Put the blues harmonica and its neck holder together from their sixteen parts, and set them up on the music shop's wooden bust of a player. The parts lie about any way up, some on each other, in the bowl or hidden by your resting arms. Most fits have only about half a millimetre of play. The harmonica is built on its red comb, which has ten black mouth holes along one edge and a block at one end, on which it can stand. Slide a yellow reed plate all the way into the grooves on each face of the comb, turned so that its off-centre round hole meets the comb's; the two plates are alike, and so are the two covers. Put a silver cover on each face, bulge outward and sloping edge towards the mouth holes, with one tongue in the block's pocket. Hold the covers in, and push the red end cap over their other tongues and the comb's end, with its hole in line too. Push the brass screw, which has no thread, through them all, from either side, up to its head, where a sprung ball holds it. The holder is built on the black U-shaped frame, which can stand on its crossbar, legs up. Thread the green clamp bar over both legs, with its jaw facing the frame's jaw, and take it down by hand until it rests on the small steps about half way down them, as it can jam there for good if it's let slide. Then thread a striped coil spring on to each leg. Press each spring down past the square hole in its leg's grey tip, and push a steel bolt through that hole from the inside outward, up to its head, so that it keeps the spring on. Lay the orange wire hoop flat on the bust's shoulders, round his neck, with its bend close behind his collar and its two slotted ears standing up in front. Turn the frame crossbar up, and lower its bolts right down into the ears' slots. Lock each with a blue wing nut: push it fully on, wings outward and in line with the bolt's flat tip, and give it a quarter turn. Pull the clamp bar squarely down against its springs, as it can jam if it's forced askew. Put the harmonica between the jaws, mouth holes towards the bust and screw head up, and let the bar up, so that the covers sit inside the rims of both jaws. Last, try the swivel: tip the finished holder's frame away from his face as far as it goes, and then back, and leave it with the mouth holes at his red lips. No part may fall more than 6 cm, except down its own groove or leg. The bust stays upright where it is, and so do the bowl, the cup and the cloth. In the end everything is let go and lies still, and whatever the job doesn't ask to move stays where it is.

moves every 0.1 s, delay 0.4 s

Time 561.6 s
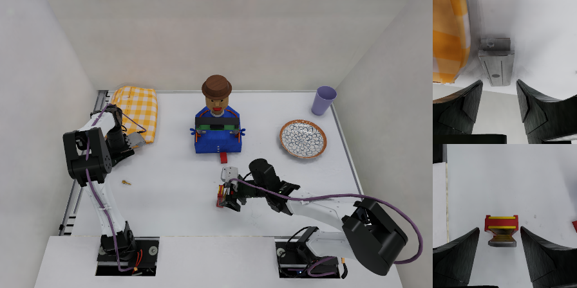C558 R499710329410543510513503599063 L385730374483598489552499414055

R499499503
R499499503
R499500502
hold
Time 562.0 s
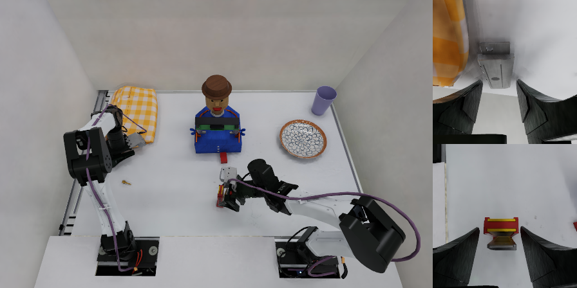C558 R499710329410543510513502599063 L385731374483598489551499414055

hold
R501502500
R502503499
R502503498
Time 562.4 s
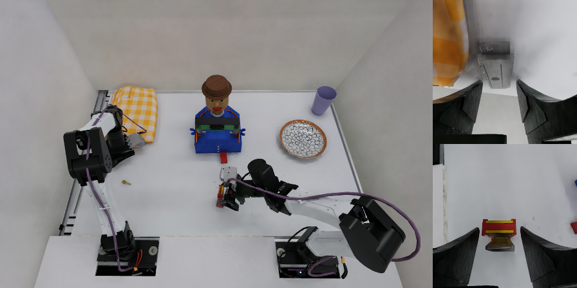C558 R498710330410542512514501599063 L385731374483598489551499414055

R502503498
R501502499
hold
hold
